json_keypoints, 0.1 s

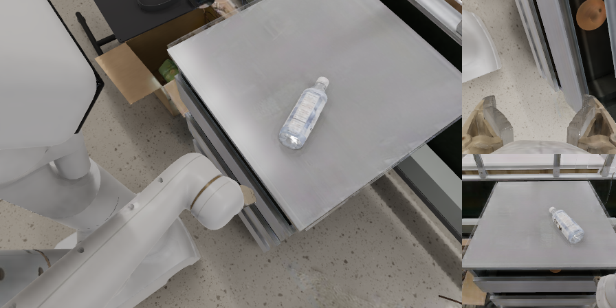R 263 -187 -44, 19 2 -98, 93 -33 17, 111. Camera 182 -310 685, 21 29 -93, 82 -58 0
{"arm": {"points": [240.6, -189.8, 74.3, 202.2, -165.3, -54.7, 324.1, -209.2, -32.3]}}

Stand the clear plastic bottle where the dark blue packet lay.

{"arm": {"points": [258.2, -173.5, 133.7, 229.9, -136.9, 5.2, 337.1, -208.1, 27.6]}}
